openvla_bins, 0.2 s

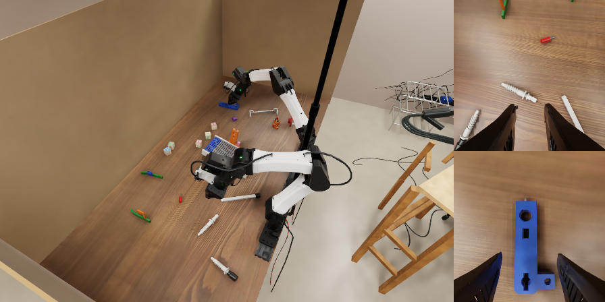R 29 -329 1702, -46 45 76, 37 -68 63, 61. L -66 162 1020, -47 51 72, 29 -68 67, 29. Camera 1046, 0 -70 -72

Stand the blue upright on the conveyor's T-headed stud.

128 128 128 128 128 128 171 128 128 128 128 128 128 82
